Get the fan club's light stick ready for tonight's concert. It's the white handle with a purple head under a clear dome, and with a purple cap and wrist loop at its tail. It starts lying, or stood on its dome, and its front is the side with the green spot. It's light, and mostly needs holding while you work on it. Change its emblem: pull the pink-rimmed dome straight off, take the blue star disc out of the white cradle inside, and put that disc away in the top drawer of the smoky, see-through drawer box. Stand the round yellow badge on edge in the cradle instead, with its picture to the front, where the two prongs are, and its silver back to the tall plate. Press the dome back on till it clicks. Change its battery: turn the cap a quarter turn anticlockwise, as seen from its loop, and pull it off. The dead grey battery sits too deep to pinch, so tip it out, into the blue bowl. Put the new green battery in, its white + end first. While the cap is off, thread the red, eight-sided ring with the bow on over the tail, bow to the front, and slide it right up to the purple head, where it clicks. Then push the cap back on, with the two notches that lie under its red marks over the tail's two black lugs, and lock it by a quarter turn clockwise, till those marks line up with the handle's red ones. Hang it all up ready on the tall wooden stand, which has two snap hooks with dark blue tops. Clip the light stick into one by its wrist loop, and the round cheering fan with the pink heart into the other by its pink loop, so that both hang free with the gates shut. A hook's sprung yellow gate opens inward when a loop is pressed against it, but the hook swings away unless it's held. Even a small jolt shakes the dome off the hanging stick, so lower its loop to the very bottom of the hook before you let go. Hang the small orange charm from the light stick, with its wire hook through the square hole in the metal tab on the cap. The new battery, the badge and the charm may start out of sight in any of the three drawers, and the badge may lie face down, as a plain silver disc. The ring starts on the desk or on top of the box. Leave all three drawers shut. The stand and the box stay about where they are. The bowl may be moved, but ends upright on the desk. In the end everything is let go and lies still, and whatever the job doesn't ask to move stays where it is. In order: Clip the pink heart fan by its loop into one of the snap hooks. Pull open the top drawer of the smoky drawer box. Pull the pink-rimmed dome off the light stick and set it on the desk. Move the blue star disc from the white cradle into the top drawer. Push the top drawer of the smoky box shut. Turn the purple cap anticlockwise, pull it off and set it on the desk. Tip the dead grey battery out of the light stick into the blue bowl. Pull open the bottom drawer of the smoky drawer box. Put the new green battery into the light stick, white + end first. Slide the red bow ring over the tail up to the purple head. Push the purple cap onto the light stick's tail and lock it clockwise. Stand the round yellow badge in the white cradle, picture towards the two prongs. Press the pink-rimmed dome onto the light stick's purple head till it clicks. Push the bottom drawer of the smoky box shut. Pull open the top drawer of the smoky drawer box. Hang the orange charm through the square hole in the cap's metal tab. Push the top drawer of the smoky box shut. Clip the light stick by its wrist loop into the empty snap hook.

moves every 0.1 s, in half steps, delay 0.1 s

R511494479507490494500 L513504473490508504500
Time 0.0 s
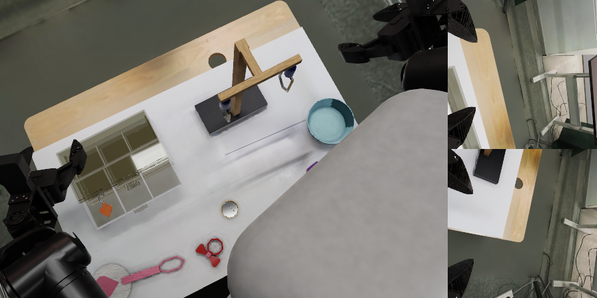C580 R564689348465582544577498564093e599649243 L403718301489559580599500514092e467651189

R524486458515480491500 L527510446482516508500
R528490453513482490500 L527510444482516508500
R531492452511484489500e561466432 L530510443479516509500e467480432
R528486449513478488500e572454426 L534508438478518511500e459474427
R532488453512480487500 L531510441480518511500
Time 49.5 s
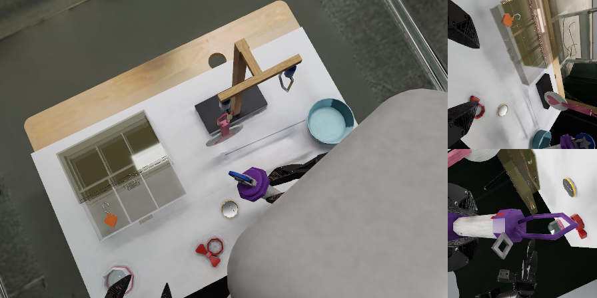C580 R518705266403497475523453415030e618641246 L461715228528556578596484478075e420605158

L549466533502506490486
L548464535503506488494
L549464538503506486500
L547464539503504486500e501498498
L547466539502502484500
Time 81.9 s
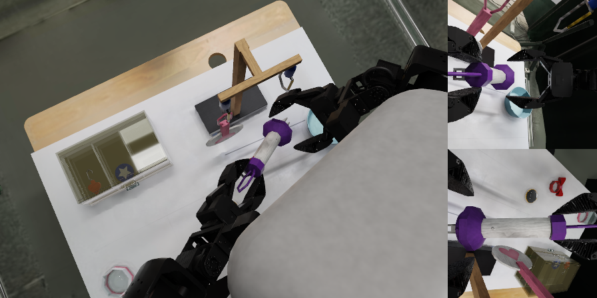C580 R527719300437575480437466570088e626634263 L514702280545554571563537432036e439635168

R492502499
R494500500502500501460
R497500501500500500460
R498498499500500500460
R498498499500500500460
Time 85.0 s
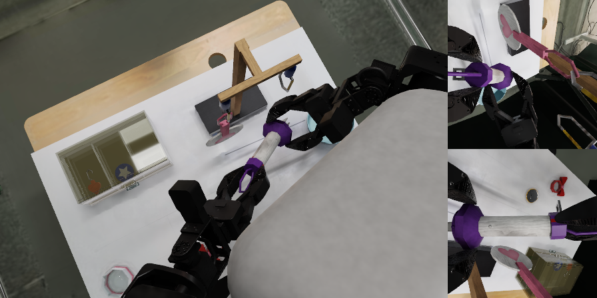C580 R526720300437575480437466570066e625635263 L514702280545554571579438497036e468638156

L504500500484480472490
L504500500484480472490
L504498500484480472490
L504498500483480473490
L502496494490490483490e497498497
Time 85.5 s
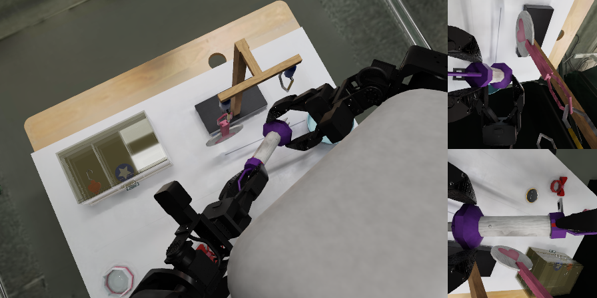C580 R526719300437575480437466570066e625635263 L514701280544554572561423520036e475638155

L499492491498498495490e473494491
L495490485
R505502504 L494486482
R507504505 L489482478
R507504505 L488480476
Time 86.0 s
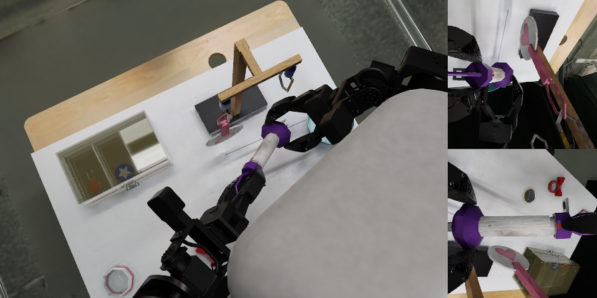C580 R525719299437575480437466570066e625635263 L512699277545554571560423520036e473636153

R507504505 L492488484
R507504505 L499498493
R507504505
R505502504 Le490498498
Le490498498
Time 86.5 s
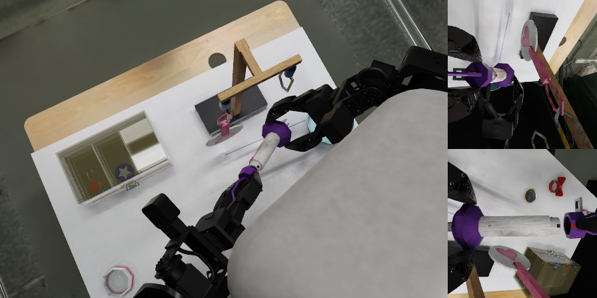C580 R526719300437575480437466570066e625635263 L511697275545554572560423520036e472635151

hold
hold
hold
R521506522506496496490 L493516501491502505490
R542512541513492495490 L483532504482502512490
R552516558516492493490 L476534510481502514490
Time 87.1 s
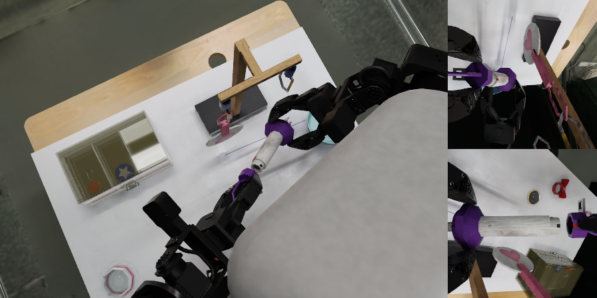C580 R530721303439577481434464567066e626634265 L510701274543561567564427525036e471636153

R533510540510494496490 L483518510490502509490
R532508539510494496490 L483520510490502509490
R538510544512490496490 L481532505484504513490
R550514557514490493490 L476536510481504516490
R532508539510496496490 L485520511490502509490
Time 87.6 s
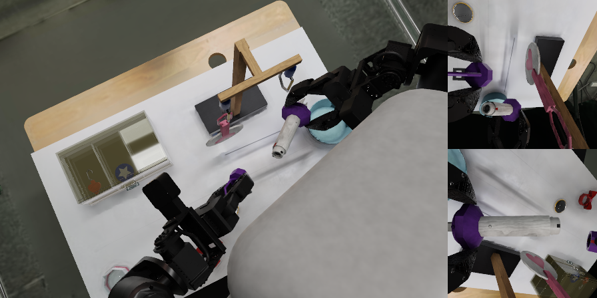C580 R542724316445582486428461557066e627630272 L505710276537575555573440533036e469642163

R530508538510494498490 L487518512490502509490e481514531
R541512543512490496490 L483532504482504512490e479518541
R554514559516492493490 L478536511481504514490
R532506537509494495490 L488522508490502509490
R530508536509494495490 L490522509490502509490
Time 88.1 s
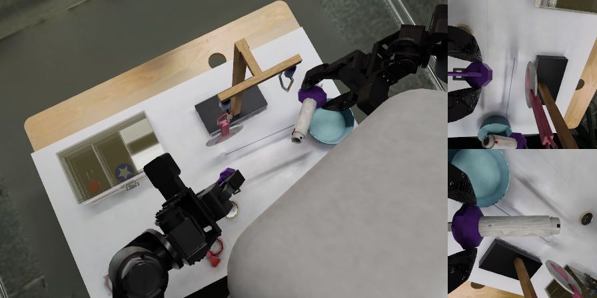C580 R551727325448585490423459549066e627628277 L501716277531584545578450539036e467646172

R539510546513492495490 L483534504481504514490e485516548
R553514556516492493490 L483534510481504514490e480516559
R532506537510494498490 L488522508490504509490
R530508536508494497490 L489524506488504508490
R539512546513490495490 L485532505482504512490
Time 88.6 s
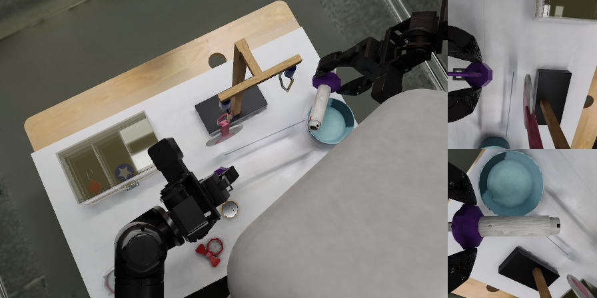C580 R561730335453588496418457537066e625626283 L495725278521593530584467543036e465649183

R550512557514490493490 L483534510481504514490
R530504538508494497490 L492520508488502508490e479504541
R532504539513496495490 L488528508485504511490e475502550
R540506545518490492490 L472546504476506521490
R537504537516492493490 L483534510481504514490
